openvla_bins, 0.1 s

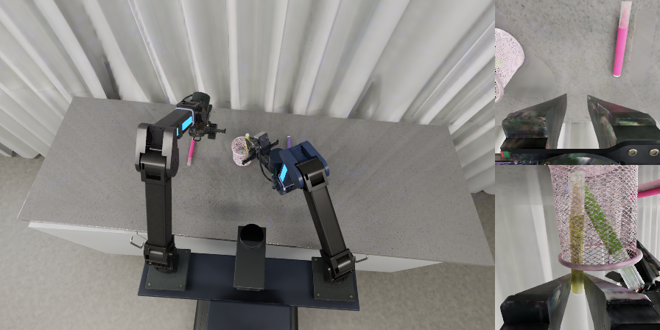R 4 -100 1052, -60 -66 45, -80 48 -36, 15. L -164 -119 1064, 4 18 98, -99 -15 7, 26. Camera 1015, 1 -45 -89

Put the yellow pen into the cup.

128 128 128 128 128 128 75 133 129 126 129 129 130 80
